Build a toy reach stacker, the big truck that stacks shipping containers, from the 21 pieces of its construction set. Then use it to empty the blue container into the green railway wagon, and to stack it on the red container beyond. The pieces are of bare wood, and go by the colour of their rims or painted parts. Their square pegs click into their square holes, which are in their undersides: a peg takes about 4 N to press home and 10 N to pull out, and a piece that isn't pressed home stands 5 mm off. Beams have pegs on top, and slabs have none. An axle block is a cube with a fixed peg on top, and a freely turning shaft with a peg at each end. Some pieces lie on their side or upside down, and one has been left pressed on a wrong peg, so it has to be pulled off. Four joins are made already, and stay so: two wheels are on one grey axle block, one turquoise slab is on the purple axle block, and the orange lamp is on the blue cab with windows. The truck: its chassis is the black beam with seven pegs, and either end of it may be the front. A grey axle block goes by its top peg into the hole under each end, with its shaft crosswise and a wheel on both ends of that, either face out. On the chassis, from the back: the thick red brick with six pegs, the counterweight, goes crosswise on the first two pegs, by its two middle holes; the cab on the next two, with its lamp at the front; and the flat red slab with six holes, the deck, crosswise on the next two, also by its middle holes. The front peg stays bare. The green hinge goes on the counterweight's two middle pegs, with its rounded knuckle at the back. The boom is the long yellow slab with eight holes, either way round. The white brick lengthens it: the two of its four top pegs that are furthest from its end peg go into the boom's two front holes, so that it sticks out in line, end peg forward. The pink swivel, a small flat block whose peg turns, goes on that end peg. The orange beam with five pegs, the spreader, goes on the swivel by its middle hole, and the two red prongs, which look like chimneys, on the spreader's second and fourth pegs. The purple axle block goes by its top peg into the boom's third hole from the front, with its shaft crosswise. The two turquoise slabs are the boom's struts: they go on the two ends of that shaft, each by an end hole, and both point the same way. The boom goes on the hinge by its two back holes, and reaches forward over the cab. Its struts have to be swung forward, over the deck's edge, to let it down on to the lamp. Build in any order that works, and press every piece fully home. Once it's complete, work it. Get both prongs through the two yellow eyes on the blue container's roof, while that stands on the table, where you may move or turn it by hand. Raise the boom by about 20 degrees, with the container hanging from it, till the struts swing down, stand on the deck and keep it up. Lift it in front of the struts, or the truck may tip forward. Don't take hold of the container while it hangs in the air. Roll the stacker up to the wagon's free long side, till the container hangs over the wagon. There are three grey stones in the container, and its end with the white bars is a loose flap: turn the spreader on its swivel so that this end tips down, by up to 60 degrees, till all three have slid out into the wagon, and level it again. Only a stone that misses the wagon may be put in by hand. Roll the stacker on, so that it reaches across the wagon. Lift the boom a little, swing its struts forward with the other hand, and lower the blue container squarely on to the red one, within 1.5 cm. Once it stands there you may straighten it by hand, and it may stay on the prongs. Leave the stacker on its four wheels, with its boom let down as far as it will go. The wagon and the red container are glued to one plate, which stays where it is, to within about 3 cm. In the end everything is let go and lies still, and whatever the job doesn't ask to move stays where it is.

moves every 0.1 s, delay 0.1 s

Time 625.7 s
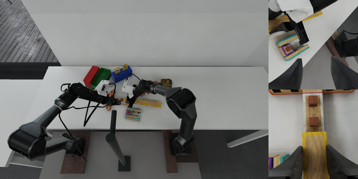C557 R489713364455589509516498599031 L479673337575566509561438450038

R497492504
R497493504
R497494503
R498494502
R498494500
R498494501
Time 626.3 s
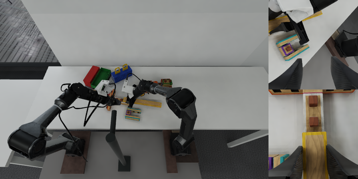C557 R489713364455589510516497599031 L479673337575566509561438450038

R499494502
R499494502
R499494503
R498494504
R497494504
R496494505
R495493506
R495493505
R495493504
R495493503
R495493502
R496494501
R497494501
R498494501
R499494500
R498495502
R497495503
R497495503
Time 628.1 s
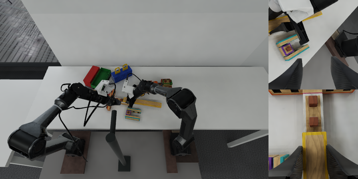C557 R489713364454588510516497599031 L479673337575566509561438450038

R497495503
R497495502
R497495502
R497495502
R497495502
R497495502
R497495502
R498496502
R498496503
R498496502
R498496502
R498497502
R499497501
R499497501
R499498501
R499498501
R499498501
R499498501
R500498501
R500498501
R500498501
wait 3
R501505498499499499490
R502511496
R503517494498499497490
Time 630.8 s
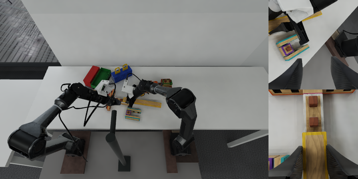C557 R488712364454588509516498599031 L479673337575566509561438450038

R506523492496499496490
R508526490495499495490
R510529488494498494490
R510528489494498494490
R510527489495498494490
R509527489495498494490
R509527489495498494490
R506519493497499496490
R503510497499500498490
R502506499500500499490
R500502500501500500490
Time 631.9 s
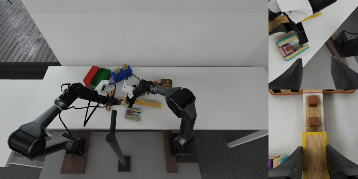C557 R488713364453588509516498599031 L479673337575566509561438450038

R501504500
R501505500
R502505499
R502506499
R502506499
R502505499
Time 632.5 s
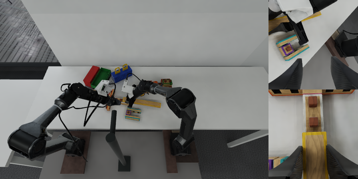C557 R488712364453588510516497599031 L479673337575566509561438450038

R502505499
R502505499
R501504499
R501504499
R501504499
